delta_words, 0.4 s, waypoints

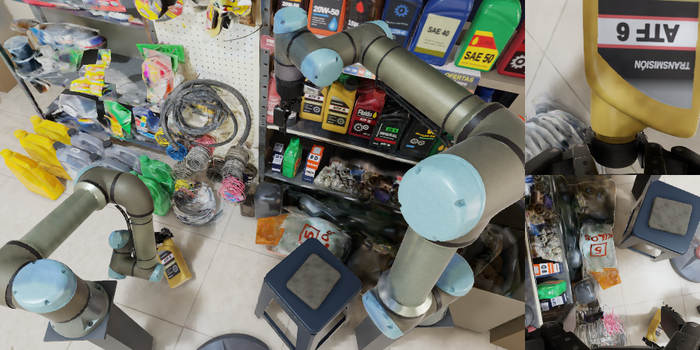R 78 739 725, 5 100 -2, -47 0 -88, 87. L -454 1544 747, 40 82 42, -77 54 -33, 44. Camera 1635, 0 81 59, 100 0 0

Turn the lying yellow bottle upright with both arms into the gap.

R right 0 tipaway 0 open 1 L left 3 up 46 near 5 tipaway 21 ccw 8 tipright 15 close 40
